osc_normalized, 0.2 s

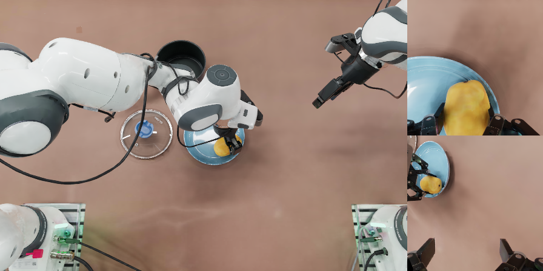R 342 -299 184, -29 41 -87, 50 -71 -50, 86. L 264 -34 31, -17 -10 -98, -85 -49 20, 55. Camera -47 34 1049, 32 1 -95, 0 -100 -1

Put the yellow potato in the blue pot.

[0.000, 0.000, 0.000, 0.000, 0.000, 0.000, -1.00, 0.086, 0.046, 0.255, 0.021, -0.045, -0.002, 0.64]
